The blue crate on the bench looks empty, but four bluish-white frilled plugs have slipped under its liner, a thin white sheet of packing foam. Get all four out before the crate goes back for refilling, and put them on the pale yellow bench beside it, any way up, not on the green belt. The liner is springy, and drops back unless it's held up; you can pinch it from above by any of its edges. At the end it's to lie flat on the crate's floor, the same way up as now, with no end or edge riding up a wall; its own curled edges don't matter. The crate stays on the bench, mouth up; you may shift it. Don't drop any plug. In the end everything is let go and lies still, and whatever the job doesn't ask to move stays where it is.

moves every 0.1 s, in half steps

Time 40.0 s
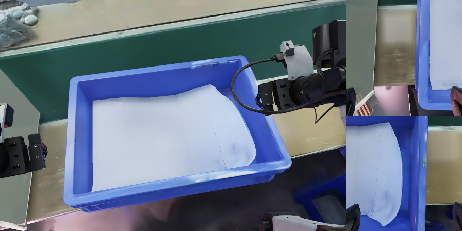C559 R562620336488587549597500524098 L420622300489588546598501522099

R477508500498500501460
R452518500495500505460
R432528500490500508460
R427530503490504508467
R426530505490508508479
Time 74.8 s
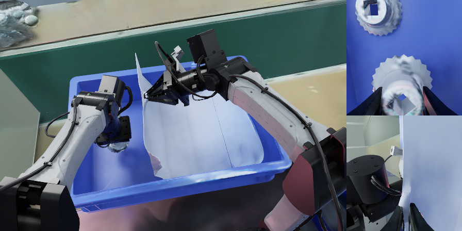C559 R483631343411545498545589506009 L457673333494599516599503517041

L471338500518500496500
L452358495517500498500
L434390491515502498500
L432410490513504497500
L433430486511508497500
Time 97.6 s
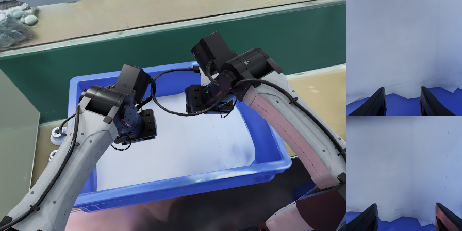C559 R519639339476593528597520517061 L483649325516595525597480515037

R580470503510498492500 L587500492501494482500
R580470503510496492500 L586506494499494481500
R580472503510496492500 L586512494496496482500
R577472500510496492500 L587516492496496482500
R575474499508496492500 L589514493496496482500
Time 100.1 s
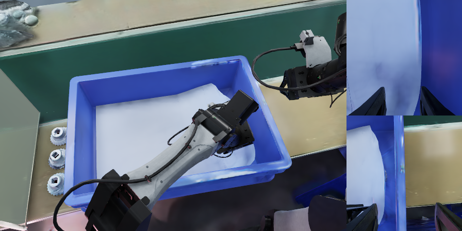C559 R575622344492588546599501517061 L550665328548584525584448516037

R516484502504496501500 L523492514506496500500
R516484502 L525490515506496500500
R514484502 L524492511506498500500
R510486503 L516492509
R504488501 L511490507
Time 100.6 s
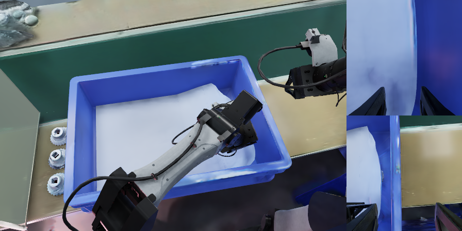C559 R578621344492588547599500517061 L553666329548584525584448516037

R502490501 L511486507506496502500
R502490501 L511486507506496500500
R502490501 L509488506
R502490501 L507490504
R500494500 L505490505
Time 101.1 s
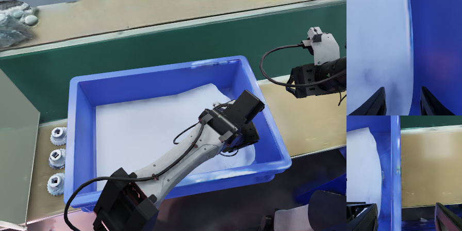C559 R578620344491588547598501518061 L554665330548583527583447516037

L503492505
L501496502
hold
hold
hold
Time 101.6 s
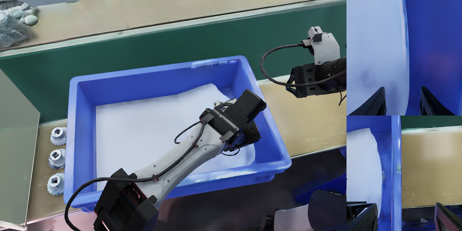C559 R578620344490587548598501519061 L554664331548583529583447516037

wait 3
L509514505
L516522509
L518530511
L512520507
L512508509
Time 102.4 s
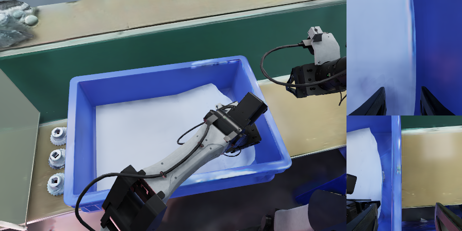C559 R578620344490587548598501519061 L556670331546585527584449516037

L515500512
L517502513
L513510512502498499500
L513512512
L513510512
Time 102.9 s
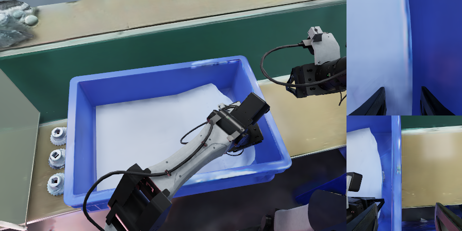C559 R578620344490587547598501519061 L558672333546584528584448516037

L510504509
L506502508
L505502505
L505502505
L505502505
L505502505
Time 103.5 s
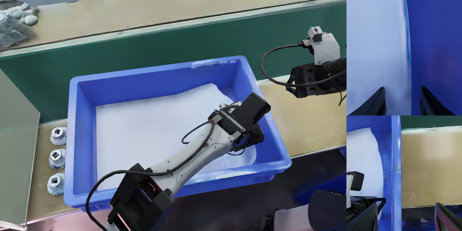C559 R578620344490587547598501519061 L559672334547584528584448517037

L503502503
hold
hold
hold
L500502500500500500463
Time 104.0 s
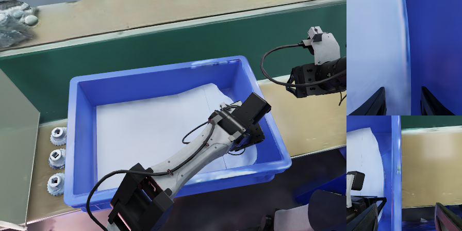C559 R578620344490587547598501519061 L560672334547583529583447516025

L500500500500500500463
L496502499498500499488
L494506498498498501492
L494504498498498501492
L494504498498498501492
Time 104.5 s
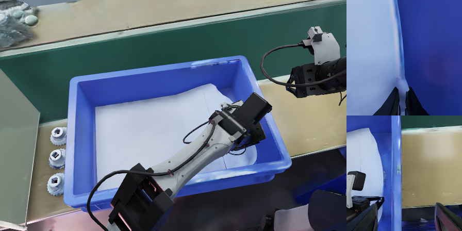C559 R578620344490587547598501519061 L561671334548583529583447515010

L488484499499498489492
L482466497501498480492
L464428488503500468492
L442394484504500462492
L426368484505498460492
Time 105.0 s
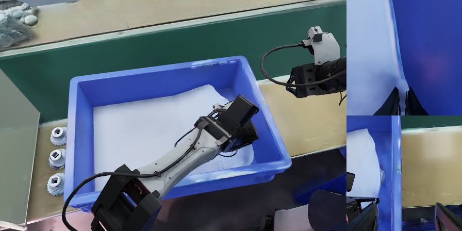C559 R578620344490587547598501519061 L556667333559574531575435513009

L416356482504498462492
L416370480501500465492
L419388478501500467492
L424410475498500470492
L429422473497500472492
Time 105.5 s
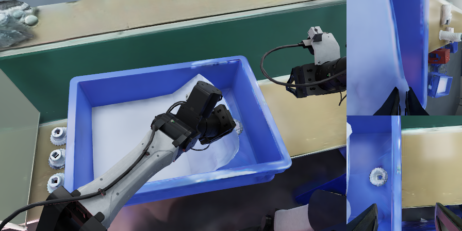C559 R578620344490587547598501519061 L540647332571561536562422510009

L431428471497500474492
L431430471497502474492
L429432471497502474492
L430434469496502476492
L430436467496502476492
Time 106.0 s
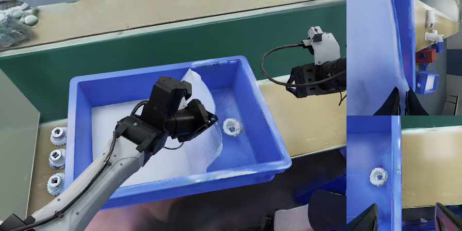C559 R578620344490587547598501519061 L528637331577553537554416508009

L430436467496502476492
L454454471495502480492
L476470475493502486492
L492482477492504490492
L496484478492504490492
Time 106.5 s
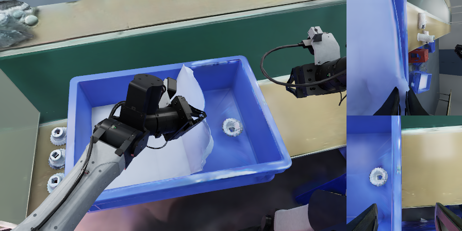C559 R578620344490587547598501519061 L520631330580547538548412507009

L496484478492502490492
L495486480492502492492
L494486482494500492492
L497490487493500494492
L499496489493500496492
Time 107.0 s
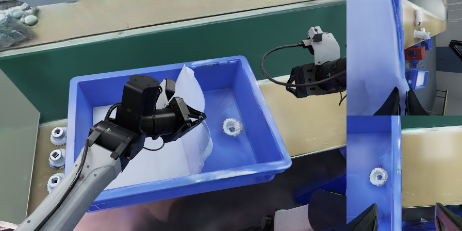C559 R578620344490587547598501519061 L519629327582544536545411506009

L499502496494498498492
L501504498494498498492
L501504498494498498492
L501506498494498498492
L501506498
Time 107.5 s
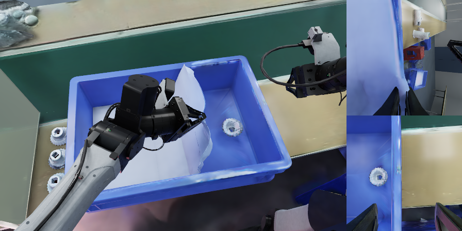C559 R578620344490587547598501519061 L519628327582544536544411507009

L501506498
L500506500
L500504500
hold
hold
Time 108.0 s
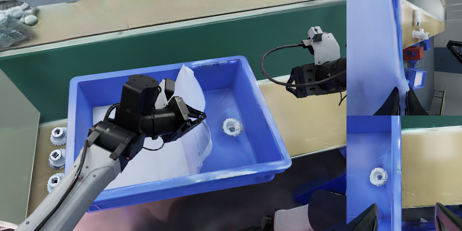C559 R578620344490587547598501519061 L519628327582543536544410508010

hold
hold
hold
hold
hold
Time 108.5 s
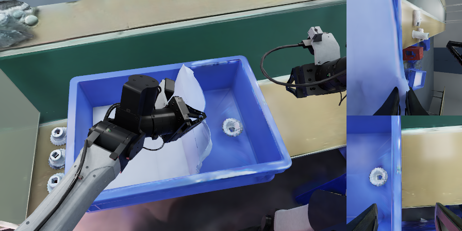C559 R578620344490587547598501519061 L519628327582543536543410508010

R484522500497500495529
R465542501491502494529
R449562497486502490513
R444566493486504490500
R449564490487506488500
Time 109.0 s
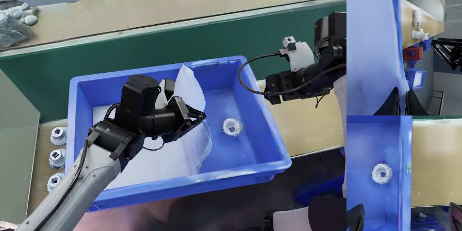C559 R571628345493591541598498521090 L519628327582543536543410509010

R451562491487508488500
R451564491487510488500
R450566493487510488500
R452572493487510488500
R453576498485508488500
